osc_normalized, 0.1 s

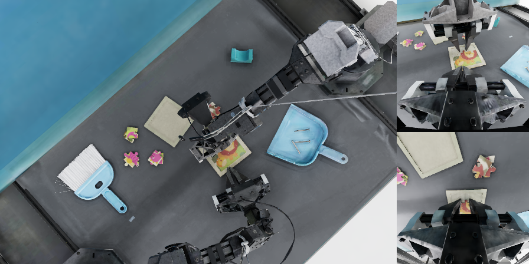R 71 -42 16, 1 -1 -100, -9 -100 1, 20. L -11 -14 16, 84 -28 -47, -32 -95 0, 0. Camera -37 123 1396, 12 -10 -99, -67 -74 0

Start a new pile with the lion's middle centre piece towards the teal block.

[-0.002, 0.006, 0.001, 0.000, 0.000, 0.000, 0.44, 0.000, 0.000, 0.000, 0.000, 0.000, 0.000, 1.00]
